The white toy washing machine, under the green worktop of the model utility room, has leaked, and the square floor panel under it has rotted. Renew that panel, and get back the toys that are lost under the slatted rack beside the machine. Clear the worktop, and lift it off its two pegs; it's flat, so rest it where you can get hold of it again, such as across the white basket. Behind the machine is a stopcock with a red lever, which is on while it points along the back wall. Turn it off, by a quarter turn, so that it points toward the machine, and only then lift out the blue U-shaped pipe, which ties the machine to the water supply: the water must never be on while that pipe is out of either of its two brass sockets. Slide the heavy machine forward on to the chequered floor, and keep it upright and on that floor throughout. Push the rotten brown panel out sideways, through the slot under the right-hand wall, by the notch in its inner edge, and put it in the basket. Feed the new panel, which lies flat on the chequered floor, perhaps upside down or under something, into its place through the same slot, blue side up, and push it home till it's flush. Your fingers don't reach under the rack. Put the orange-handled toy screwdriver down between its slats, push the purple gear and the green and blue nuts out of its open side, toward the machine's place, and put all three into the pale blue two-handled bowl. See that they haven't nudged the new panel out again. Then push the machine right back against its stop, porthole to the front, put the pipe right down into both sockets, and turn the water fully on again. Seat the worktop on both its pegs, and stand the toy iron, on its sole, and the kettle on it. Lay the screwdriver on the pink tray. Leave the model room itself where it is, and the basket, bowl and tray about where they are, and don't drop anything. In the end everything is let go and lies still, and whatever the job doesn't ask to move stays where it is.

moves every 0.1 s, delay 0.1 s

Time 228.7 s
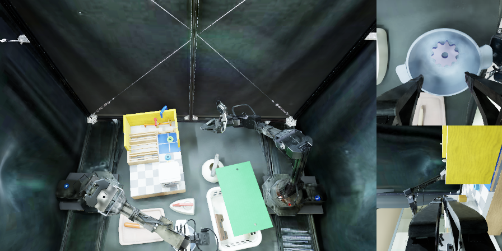C563 R518757374401498486498600503000 L498794252510599502508501400058

L505486498499501497500
L504488498
L502494498
L501497499
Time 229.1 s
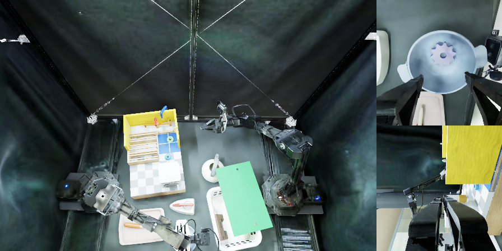C563 R518757374401498486498600503000 L499791252512599501508500400058

L501498500
hold
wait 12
L500487500
L500472500499501499500
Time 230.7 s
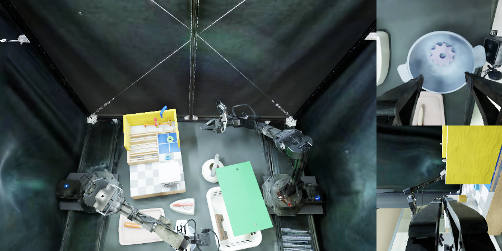C563 R518757374401498486498600503000 L499790252512599501508500400058

L500454501499501498500
L500443502500502498500
L499439510500502497500
L497440519500502497500
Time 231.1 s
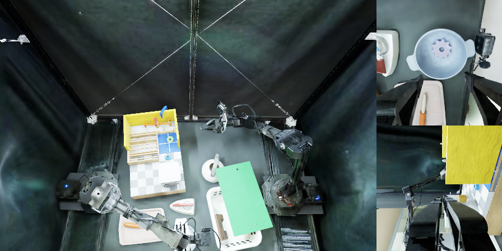C563 R518757374401498486498600503000 L499774252515599500506500400058

L496455529
L496469537500500498500
L496478540500500499500
L495491528
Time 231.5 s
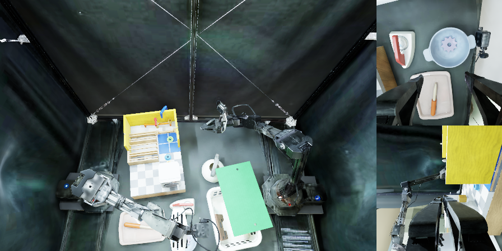C563 R518757374401498486498600503000 L498756261520598499502499400058

L493500529500500501500
L492505534
L492505541500501501500
L495506533
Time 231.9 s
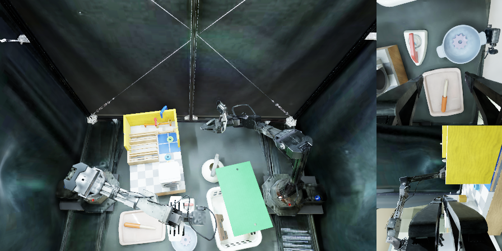C563 R518757374401498486498600503000 L495753271521598499500499400058

L495507531500500501495
L493509533500501501495
L492509540
L495508531
